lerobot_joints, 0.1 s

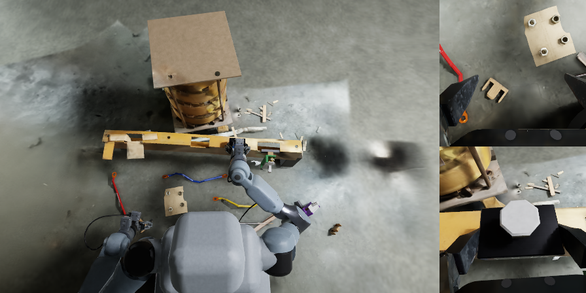R joints -42 62 -9 119 83 -41 80, 526 -139 376, 72 -6 -69, -7 -100 1, 88. L joints 144 -54 -62 -130 -40 31 5, 154 378 234, 43 -6 -90, -15 -99 0, 101. Camera 57 -22 1546, 36 -2 -93, -2 -100 1
{"right_j1.pos": -42.2, "right_j2.pos": 61.6, "right_j3.pos": -9.3, "right_j4.pos": 118.9, "right_j5.pos": 82.7, "right_j6.pos": -40.8, "right_j7.pos": 79.5, "right_grip.pos": 87, "left_j1.pos": 143.9, "left_j2.pos": -53.7, "left_j3.pos": -62.0, "left_j4.pos": -129.7, "left_j5.pos": -39.8, "left_j6.pos": 31.2, "left_j7.pos": 4.7, "left_grip.pos": 100}

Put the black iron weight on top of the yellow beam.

{"right_j1.pos": -35.5, "right_j2.pos": 62.5, "right_j3.pos": -12.0, "right_j4.pos": 112.5, "right_j5.pos": 88.2, "right_j6.pos": -39.4, "right_j7.pos": 79.9, "right_grip.pos": 73, "left_j1.pos": 143.9, "left_j2.pos": -53.7, "left_j3.pos": -62.0, "left_j4.pos": -129.7, "left_j5.pos": -39.8, "left_j6.pos": 31.2, "left_j7.pos": 4.7, "left_grip.pos": 100}
